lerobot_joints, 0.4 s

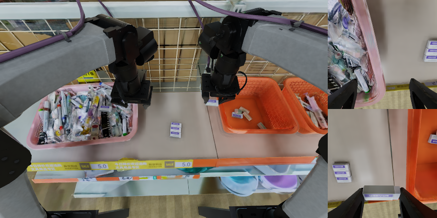R joints 23 113 102 -81 1 31, 340 -167 146, -2 -3 -100, -13 -99 3, 41. L joints -34 117 108 -80 1 -28, 328 86 145, 1 -1 -100, -10 -100 1, 62. Camera 56 2 554, 53 -1 -85, -2 -100 0
{"right_j1.pos": 23.1, "right_j2.pos": 113.4, "right_j3.pos": 102.2, "right_j4.pos": -80.5, "right_j5.pos": 1.1, "right_j6.pos": 30.5, "right_grip.pos": 46, "left_j1.pos": -34.0, "left_j2.pos": 117.5, "left_j3.pos": 107.9, "left_j4.pos": -79.6, "left_j5.pos": 0.5, "left_j6.pos": -28.4, "left_grip.pos": 69}

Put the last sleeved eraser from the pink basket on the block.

{"right_j1.pos": 28.0, "right_j2.pos": 121.5, "right_j3.pos": 109.1, "right_j4.pos": -83.9, "right_j5.pos": -3.7, "right_j6.pos": 36.2, "right_grip.pos": 35, "left_j1.pos": -27.2, "left_j2.pos": 112.8, "left_j3.pos": 104.3, "left_j4.pos": -81.2, "left_j5.pos": 0.5, "left_j6.pos": -20.7, "left_grip.pos": 70}
